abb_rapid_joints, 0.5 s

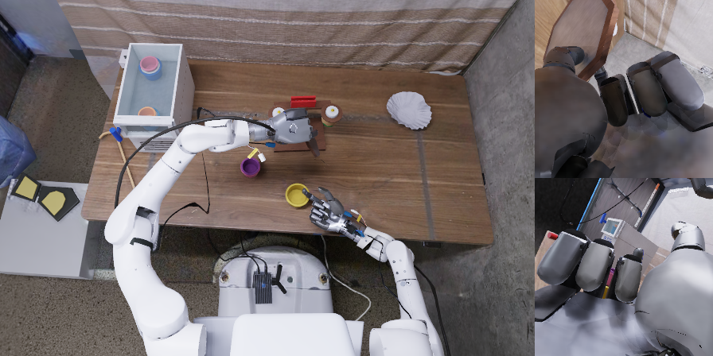R joints -69 -27 0 -93 83 -49 32, 439 -102 149, 32 58 75, -10 -77 64, 47, tips -53 -136 234, -52 -192 234, -22 -142 136, 2 -144 130, 17 -149 127. L joints 3 40 44 -97 61 -47 -1, 567 -63 302, 56 -25 -79, 27 -84 46, 6, tips -66 162 210, -65 175 212, -40 149 120, -16 154 117, 1 158 112. Camera 50 49 1221, 38 0 -93, 2 -100 1
T_ROB_R: MoveAbsJ [-69.1,-26.8,-0.5,-92.6,82.9,-49.5,32.4], vmax, fine, tool0;
T_ROB_R: g_MoveTo 47.5;
T_ROB_R: Set_thumb [-53.2,-135.9,233.6];
T_ROB_R: Set_index [-52.5,-191.7,234.3];
T_ROB_R: Set_middle [-21.9,-142.0,135.9];
T_ROB_R: Set_ring [1.7,-144.1,130.4];
T_ROB_R: Set_little [17.2,-148.7,126.6];
T_ROB_L: MoveAbsJ [3.3,39.7,44.2,-97.4,61.3,-47.3,-0.9], vmax, fine, tool0;
T_ROB_L: g_MoveTo 5.9;
T_ROB_L: Set_thumb [-66.1,161.6,210.1];
T_ROB_L: Set_index [-65.4,175.3,212.1];
T_ROB_L: Set_middle [-39.8,149.5,119.6];
T_ROB_L: Set_ring [-15.6,153.9,116.8];
T_ROB_L: Set_little [1.0,157.6,112.0];

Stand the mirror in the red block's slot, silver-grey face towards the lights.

T_ROB_R: MoveAbsJ [-72.7,-31.4,3.7,-104.0,74.2,-42.8,25.3], vmax, fine, tool0;
T_ROB_R: g_MoveTo 60.7;
T_ROB_R: Set_thumb [-55.1,-131.6,234.2];
T_ROB_R: Set_index [-54.9,-197.1,234.9];
T_ROB_R: Set_middle [-21.9,-142.0,136.0];
T_ROB_R: Set_little [17.3,-148.7,126.6];
T_ROB_L: MoveAbsJ [2.7,32.8,42.3,-99.8,51.4,-28.5,-27.8], vmax, fine, tool0;
T_ROB_L: g_MoveTo 0.0;
T_ROB_L: Set_index [-65.4,175.1,212.0];
